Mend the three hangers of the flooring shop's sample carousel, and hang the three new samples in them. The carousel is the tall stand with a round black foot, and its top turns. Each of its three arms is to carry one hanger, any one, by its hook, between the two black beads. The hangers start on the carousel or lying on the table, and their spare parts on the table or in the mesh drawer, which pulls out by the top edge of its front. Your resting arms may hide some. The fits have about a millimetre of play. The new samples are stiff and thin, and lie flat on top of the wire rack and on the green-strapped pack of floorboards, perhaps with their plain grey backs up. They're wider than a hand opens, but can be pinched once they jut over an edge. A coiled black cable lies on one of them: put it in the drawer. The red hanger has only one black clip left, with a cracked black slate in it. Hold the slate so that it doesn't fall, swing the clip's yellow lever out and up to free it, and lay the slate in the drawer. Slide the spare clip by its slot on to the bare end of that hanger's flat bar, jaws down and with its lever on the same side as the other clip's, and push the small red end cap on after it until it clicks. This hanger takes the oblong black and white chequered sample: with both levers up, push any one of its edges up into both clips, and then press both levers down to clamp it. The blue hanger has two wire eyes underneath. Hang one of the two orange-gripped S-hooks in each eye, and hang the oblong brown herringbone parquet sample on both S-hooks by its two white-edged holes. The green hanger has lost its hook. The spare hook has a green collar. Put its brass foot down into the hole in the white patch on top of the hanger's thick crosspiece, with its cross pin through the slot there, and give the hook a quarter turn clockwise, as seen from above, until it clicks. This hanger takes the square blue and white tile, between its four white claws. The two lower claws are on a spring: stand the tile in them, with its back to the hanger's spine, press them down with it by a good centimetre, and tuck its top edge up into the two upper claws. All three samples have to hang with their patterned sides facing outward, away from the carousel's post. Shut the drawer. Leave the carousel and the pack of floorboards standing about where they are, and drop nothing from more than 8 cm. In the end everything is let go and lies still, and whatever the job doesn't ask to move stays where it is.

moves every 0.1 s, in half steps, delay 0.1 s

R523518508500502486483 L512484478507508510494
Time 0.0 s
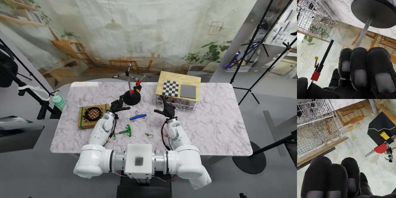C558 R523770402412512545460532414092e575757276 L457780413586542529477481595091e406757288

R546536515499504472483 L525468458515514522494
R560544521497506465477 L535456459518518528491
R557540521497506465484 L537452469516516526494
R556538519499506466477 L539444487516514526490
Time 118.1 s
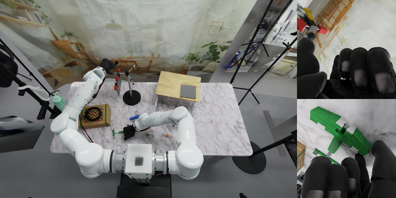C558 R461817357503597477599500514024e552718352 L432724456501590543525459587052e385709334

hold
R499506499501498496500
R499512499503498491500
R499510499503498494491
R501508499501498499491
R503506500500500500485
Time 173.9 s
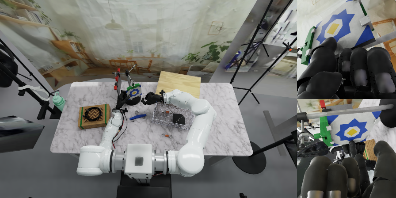C558 R496765416448575541585542531029e578696350 L463766426586469539458500591006e425761302

hold
R507504504492514506500 L500500500500500500522
R514510508486526512500 L500500500500500500522
R521514504482530513500 L500500500500500500514
R521512504482530513500
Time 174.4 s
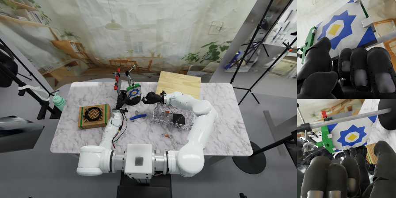C558 R498767417450575543586549514029e580697348 L462766426586469540458500591021e425761302

R519506504484530515500 L481508491
R519506504484530515500 L463514481
R518504501482528513500 L452520475
R521504501481528512500 L455520472
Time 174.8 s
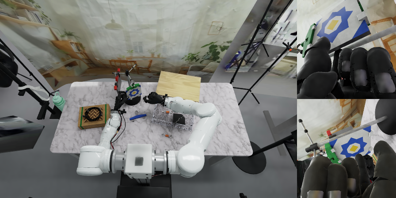C558 R502768419452576544581558489029e585698345 L457768423586469539458500591021e422761299

R521502501481528512500 L475502468502502515505
R521502501481528512500 L493486463505504530505
R523500499479528513500 L506470462508506535506
R525500499479528513500e530508476 L510468463507508537505
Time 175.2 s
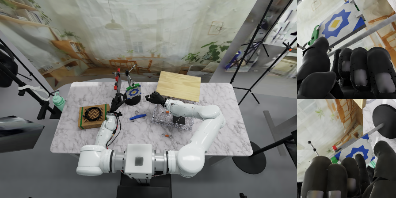C558 R507769420454578542571561464029e590698342 L454766417591482537461491592027e415760293

R528500496479528511500e530506474 L517462467506508538506
R528500496478528512500 L520462472507508539500
R528500493478528512500 L528460476508510538505
R530502495479528511500 L529458483510510536500
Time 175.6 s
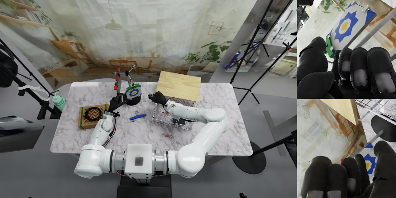C558 R513769420457581539556558441029e595699338 L458758412595507531471477593033e406757289

R529504492476526511496 L535456489510508536505
R531506490476524511500 L538458492510508536500
R532510489476524511500 L541454494510510536505
R534512488475524509500 L540452499511508538500
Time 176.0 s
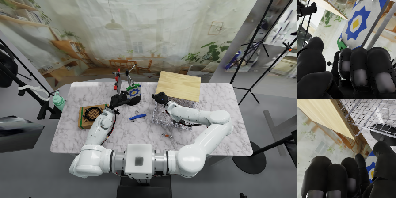C558 R520771418457584533540550423029e599699334 L465751410592530526485466593038e400754291

R533518485473524511500 L540450504511506538505
R532522483473522511500 L541450509511504538500
R532528481472522509500 L539450514511502538506
R532532481472522509500 L536450517511502538505
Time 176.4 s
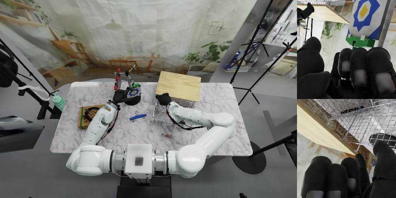C558 R526776415456587523522535409029e602699331 L473742411580553527498457590044e397751299

R530538479472520509500 L532450524510500536505
R532544478471520508500 L529450530510498536500
R533550479469518507500 L525452537510496536500
R533554482469518507500e505522489 L524454542510494536500
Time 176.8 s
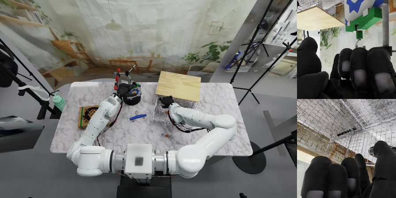C558 R532785411453587510507515401029e603701329 L478735417563571531509454588048e398747311

R535556486471518508500e504524490 L520460549507492537500
R535558486469518510500 L517464555505490535500
R535560489468516508500 L512466555506490538500
R532558492468514508500 L510468551506492538500
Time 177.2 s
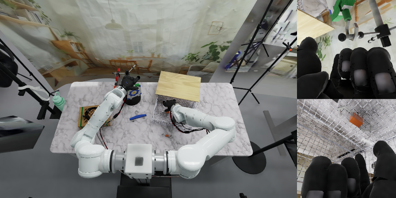C558 R539797407447585496495492400029e603704328 L480729427538584537515454588048e402740326

R520534497482508505500 L503472547504492537500
R510510501 L500478544504492537500
L494484538505492535500
L490492531505494535500
